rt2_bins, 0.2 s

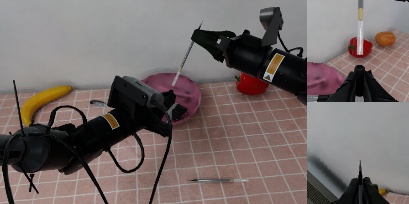R 456 -52 289, 65 76 6, 61 -47 -64, 4. L 401 15 182, 65 -74 -18, -74 -66 8, 8. Camera 22 23 557, 70 4 -71, -1 -100 -7

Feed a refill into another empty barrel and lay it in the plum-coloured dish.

0 126 131 126 128 128 128 255 128 128 128 128 128 128 255
